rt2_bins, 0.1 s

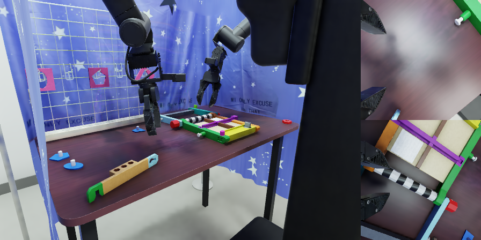R 374 -96 84, -2 34 -94, 87 47 16, 47. L 240 258 50, -12 -6 -99, -76 65 5, 93. Camera -332 594 281, 76 -59 -27, -61 -79 -1

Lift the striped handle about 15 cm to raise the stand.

0 125 135 128 137 141 100 144 110 155 126 122 131 102 36
